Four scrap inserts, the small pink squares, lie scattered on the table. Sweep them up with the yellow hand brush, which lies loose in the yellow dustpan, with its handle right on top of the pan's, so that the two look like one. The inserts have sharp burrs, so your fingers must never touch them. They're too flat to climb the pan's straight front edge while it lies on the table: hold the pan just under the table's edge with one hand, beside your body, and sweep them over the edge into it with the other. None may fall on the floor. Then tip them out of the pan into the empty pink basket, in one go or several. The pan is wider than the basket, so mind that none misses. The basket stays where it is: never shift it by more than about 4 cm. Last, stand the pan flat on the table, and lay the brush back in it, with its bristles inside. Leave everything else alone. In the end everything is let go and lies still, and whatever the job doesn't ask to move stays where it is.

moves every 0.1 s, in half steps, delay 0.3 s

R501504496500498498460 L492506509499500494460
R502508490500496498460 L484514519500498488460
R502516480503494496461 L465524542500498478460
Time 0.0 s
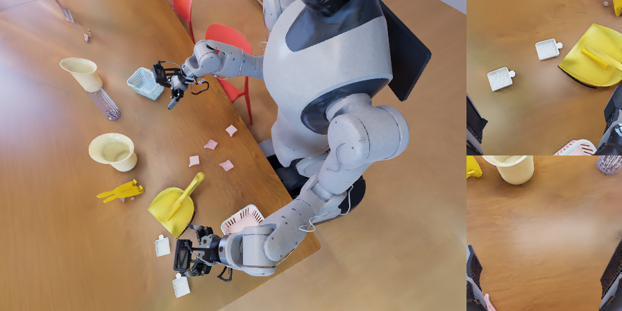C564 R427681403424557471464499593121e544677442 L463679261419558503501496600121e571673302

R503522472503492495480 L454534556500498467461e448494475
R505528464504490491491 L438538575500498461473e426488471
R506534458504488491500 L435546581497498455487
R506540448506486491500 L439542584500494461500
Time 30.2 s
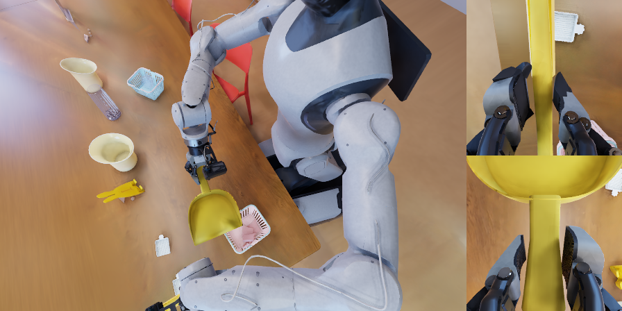C564 R472688316506581442409481463036e478642430 L464699230471594484454501589020e558615243

R511540496490550490490
R513540496490550490490e555560501
R514540493488550489490e558560493
R518542493488550489490
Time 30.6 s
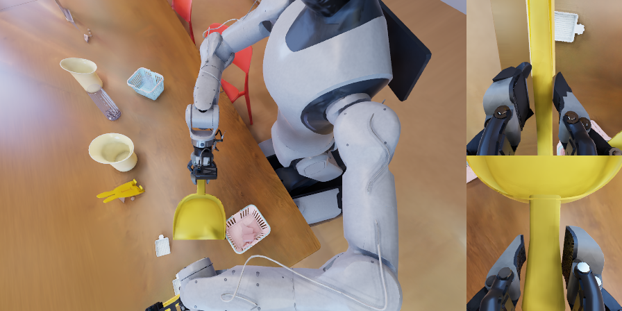C564 R470696317492576435401487496036e485651436 L464699230471594484454501589020e558615243

R517544495489550492490
R522550502493550493490
R525556507495550493490
R528556512497544493490
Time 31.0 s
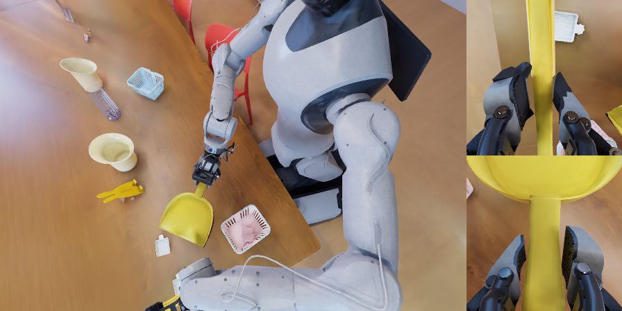C564 R470705317468571437408494540036e497663435 L464699230471594484454501589020e558615243

R529556516499540494490e578540475
R513554515500528498490e575534482
R506556513499518496490
R492546511500510498490
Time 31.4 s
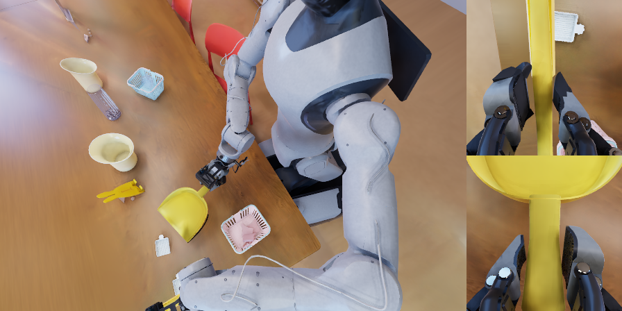C564 R473716319450571450428498569036e508670430 L464699230471594484454501589020e558615243

R490536508
R493524503e533510496
R498518502e538512495
R504512501
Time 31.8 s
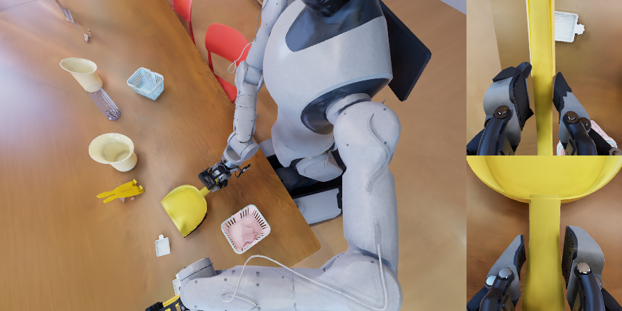C564 R474726322446572456436499577036e518675427 L464699230471594484454501589020e558615243

hold
hold
hold
hold
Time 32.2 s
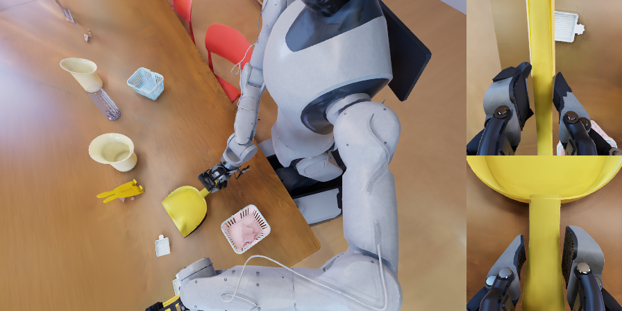C564 R473729322446572456436499577036e522676427 L464699230471594484454501589020e558615243

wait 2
R500498500500500500534
R500500500500500500534
R500500500500500500529
R500500502500500500510
hold
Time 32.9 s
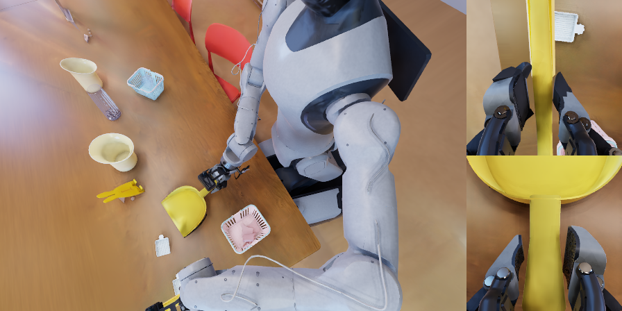C564 R473729322446572456436499577050e522676427 L464699230471594484454501589020e558615243

hold
hold
hold
R505486503 L499504516500498502490
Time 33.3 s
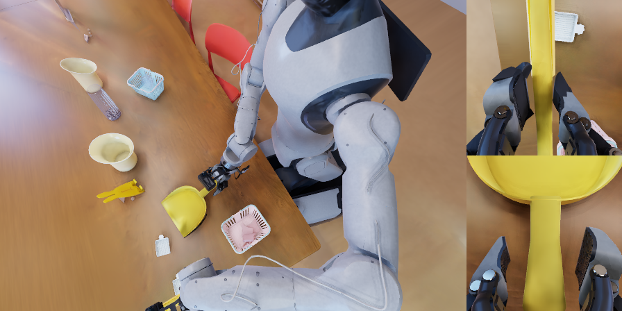C564 R473729322446571456436499577069e522676427 L464699230471594484454501589020e558615243

R511470506 L498508532497494504490
R515442517 L499516569496492507490
R515424529e512504533 L496522595496490509490
R498430553495498503500e520504555 L497526609496492507490
R485448575 L496526605496492507490
R465468603498500502500 L497520587499494506490
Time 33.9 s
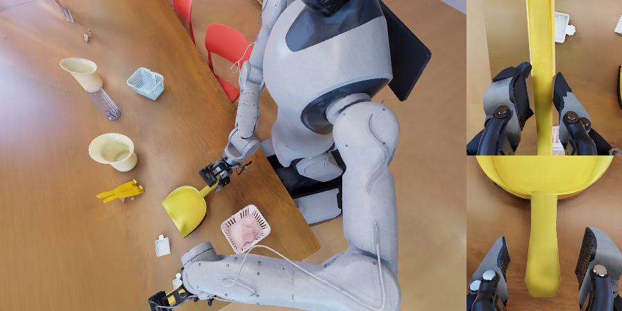C564 R475721325446572456436498577069e522676431 L463701238468592479448502585020e558617243

R454474611497498505500 L499516569499496504490
R447482622497498505500e520470614 L496512550
R449480622497498505500e525462611 L497512548500500502490
R452482621497500505500 L498508540496496501490e426412502
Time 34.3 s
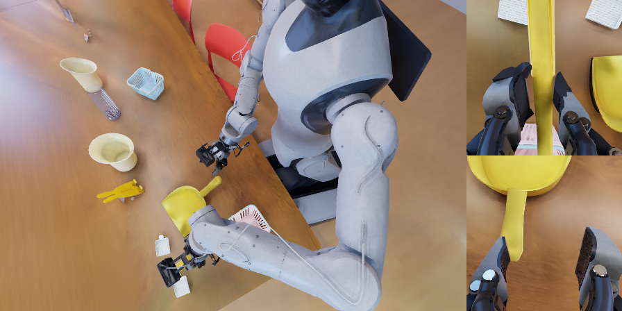C564 R471710340446569453435501576069e523674446 L463705256465590474442501581020e554622245

R452482617 L497504536494496501490
R459486602501500504500 L495506544491498502490e429446521
R465486585 L495510556493500503490
R478494559500500502500 L494516580498500502490
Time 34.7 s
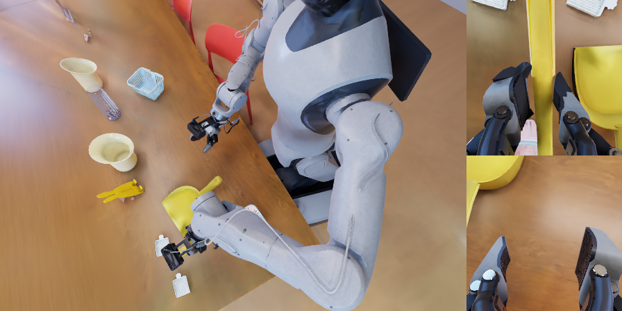C564 R462705362445566449433502574069e527666467 L462708267465590475440499580020e546616247

R482494539 L493522597
R494500519 L492528615500502498490e417510561
R496500507 L490530622e416518573
L489526608498504498490
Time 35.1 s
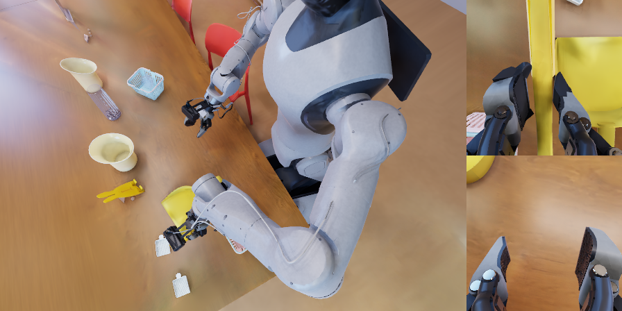C564 R455703377443564448433501574069e528658479 L461710280464589471438500578020e532611253

L492524592501504496490
L495518564
L497512544e468494539
L498506520e479484524
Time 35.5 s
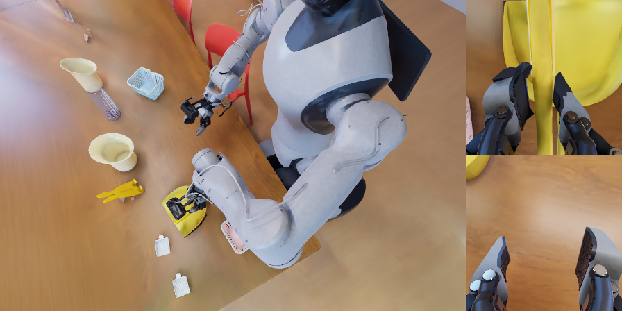C564 R455703379443564448433500574069e528656481 L459716303465589471439501579020e518614265

L496498501
L497500495
hold
hold
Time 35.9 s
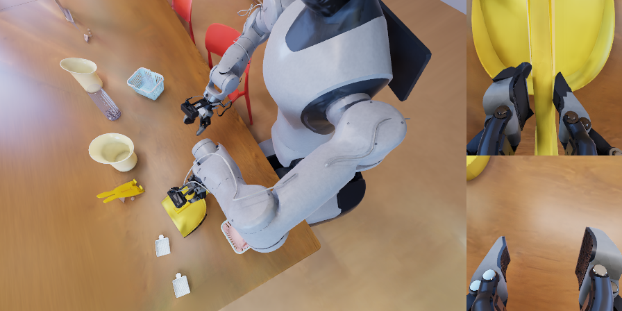C564 R455703379443564448433500574069e528656481 L459718311466590472439501579020e513615272

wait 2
L498512500503500496490
L496526497505502493490
L495542493506502491490
L496554491506502491490e478492530
L497546493504502493490e477486534
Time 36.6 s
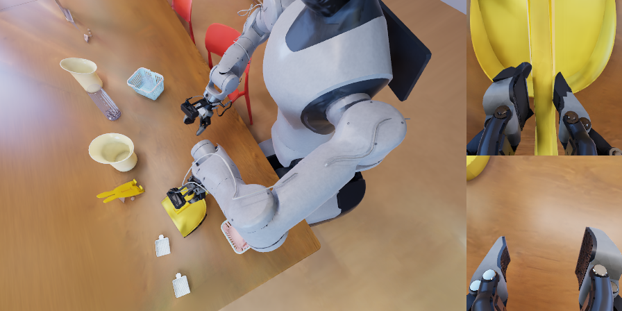C564 R455703379443564448433500574069e528656481 L458719310466590473439501579020e512615272

L494528489
L497520495
L502518498
L504510501e491490515
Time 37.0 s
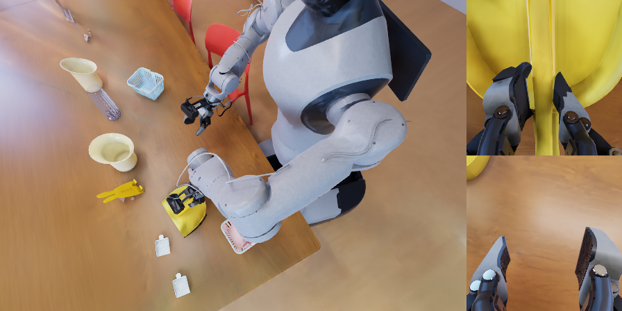C564 R455703379443564448433500574069e528656481 L457728310472593478441501581020e509614277

L502504500e491486513
hold
hold
hold
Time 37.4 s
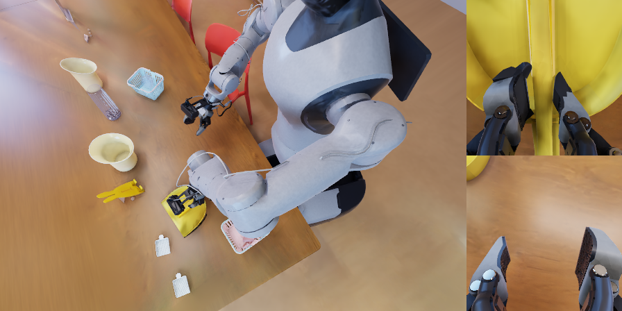C564 R455703379443564448433500574069e528656481 L457731309472593478441501581020e508614279

L500500500502498500531
L500500500502500500531
L500500498500500500525
L500500498500500500507
hold
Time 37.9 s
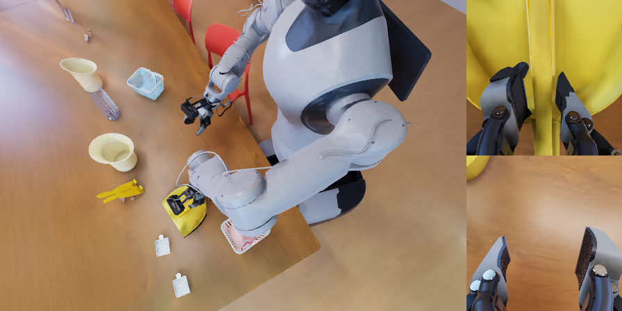C564 R455703379443564448433500574069e528656481 L457731309472593478441501581034e507614280

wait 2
L500484498498498502500
L500466498497496505500
L498434491493498513500
L501414484490498518500e506440479
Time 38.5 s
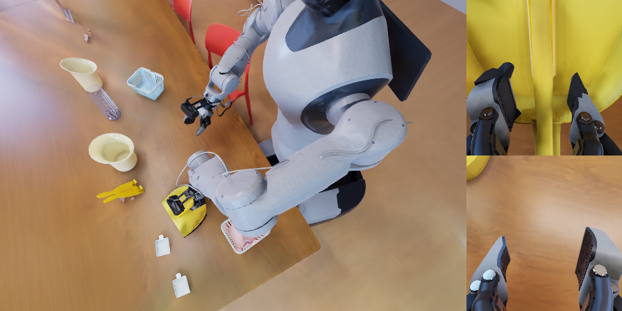C564 R455703379443564448433500574069e528656481 L457731309472593478440501580049e508613279

L515418456490506518500e520424463
L529428426491518516500
L540440400491522515500
L545446395491524513500
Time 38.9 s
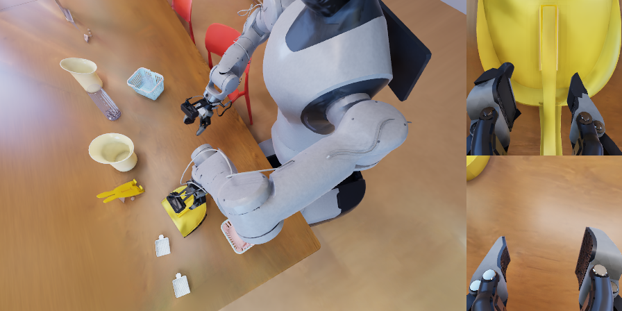C564 R455703379443564448433500574069e528656481 L458720307465590473438500579049e509607276

L543456407492520511500
L536464423492516509500
L525474448495510505500
L518482463497506504500
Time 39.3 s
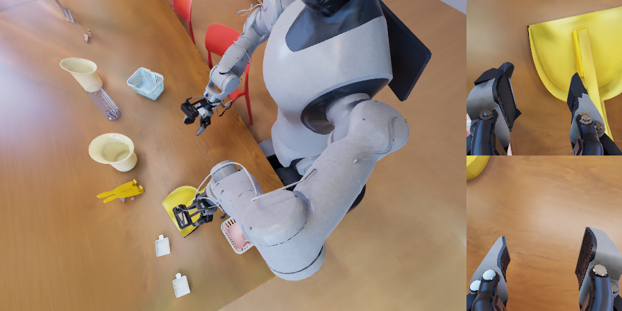C564 R455703379443564448433500574069e528656481 L465705288449582475454499589049e522591261

L507490483
L504498493
hold
hold
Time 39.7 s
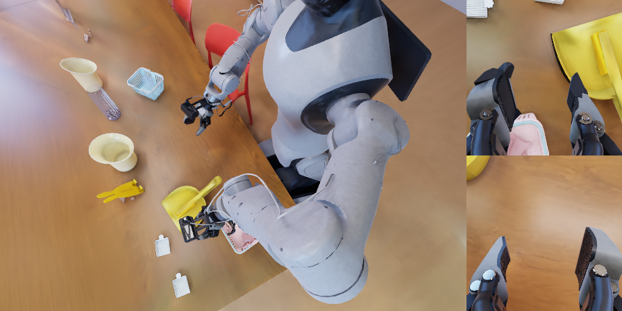C564 R455703379443564448433500574069e528656481 L470701278444579477461500592049e530585256

hold
hold
hold
hold
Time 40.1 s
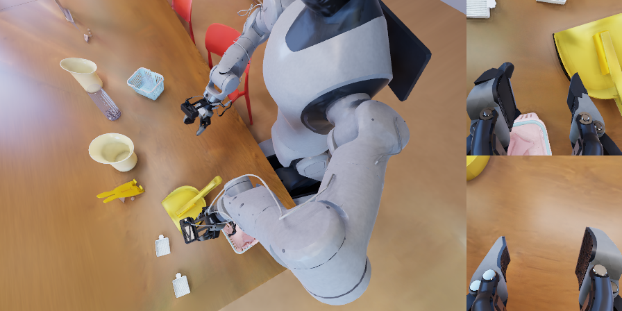C564 R455703379443564448433500574069e528656481 L470701278443579476461500592049e531585255

hold
hold
hold
hold
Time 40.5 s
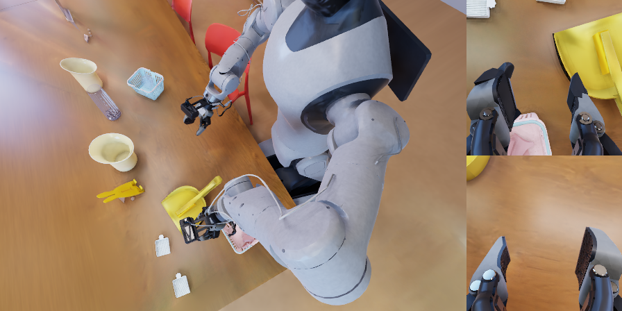C564 R455703379443564448433500574069e528656481 L470701278443579477461500592049e531585255

hold
hold
hold
hold
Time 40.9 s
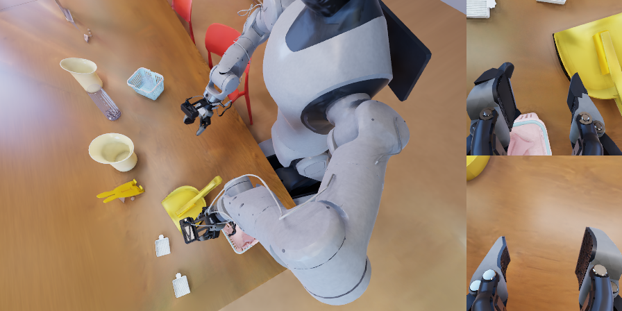C564 R455703379443564448433500574069e528656481 L470701278443579477461500592049e531585255

done
